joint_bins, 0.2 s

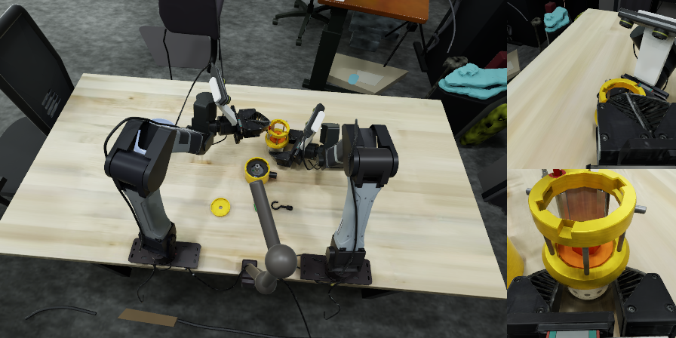R joints 4 121 49 32 -58 -36, 409 -55 26, 34 88 -34, 93 -36 0, 56. L joints -15 102 48 38 53 14, 395 -14 169, 35 -92 -17, -94 -35 -1, 0. Camera -170 -8 846, 50 3 -87, 9 -100 2

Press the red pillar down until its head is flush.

128 128 128 128 128 128 41 128 134 126 135 128 127 0
